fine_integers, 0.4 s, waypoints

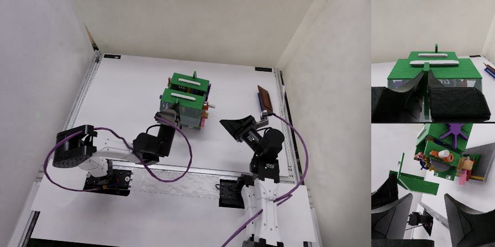R 215 -186 244, 78 61 -10, 20 -40 -90, 56. L 242 14 305, 94 -15 31, -16 -99 1, 8. Camera -161 -50 922, 47 3 -88, 10 -99 2
21509,-18580,24427,-17300,4021,-10108,5608,24235,1430,30520,17687,-1292,24226,800

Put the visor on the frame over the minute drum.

21515,-18574,24434,-17289,4024,-10105,5592,25450,882,28904,17957,-1465,24104,0
